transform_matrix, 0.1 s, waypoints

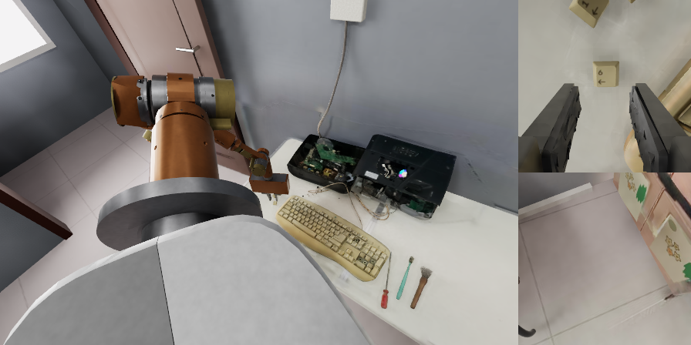R 698 -444 173, 67 -1 -74, 0 -100 2, 84. L 306 670 50, 0 0 -100, 80 -61 0, 22. Base. Head 65 56. Camera 133 54 952, 15 65 -74, 89 -41 -18
right matrix: 0.743 0.005 0.670 0.698 0.019 -1.000 -0.014 -0.444 0.669 0.023 -0.743 0.173; gripper: 0.084
left matrix: 0.606 0.795 0.001 0.306 0.795 -0.606 -0.002 0.670 -0.001 0.002 -1.000 0.050; gripper: 0.022
base: 0.000 0.000 0.000
head: 1.138 0.969

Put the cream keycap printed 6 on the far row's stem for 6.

right matrix: 0.742 0.007 0.670 0.698 0.022 -1.000 -0.014 -0.444 0.670 0.025 -0.742 0.173
left matrix: 0.609 0.793 0.004 0.305 0.793 -0.609 -0.002 0.672 0.001 0.005 -1.000 0.032
base: 0.000 0.000 -0.001
head: 1.133 0.969
